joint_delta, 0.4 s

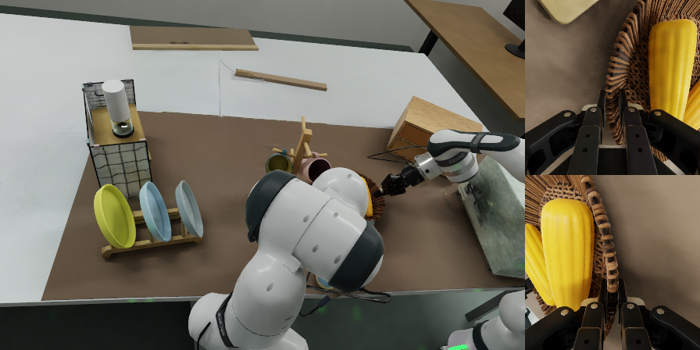R joints -11 12 19 -127 49 128 -31, 513 -169 48, -7 64 -77, 6 -76 -64, 12. L joints -32 0 -13 -151 -20 180 -72, 416 41 40, 35 -32 -88, 65 -59 48, 17. Camera -212 522 966, 64 -21 -74, -11 -98 18

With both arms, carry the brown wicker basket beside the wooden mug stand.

R506517505495514526480488 L499511499501490507520483
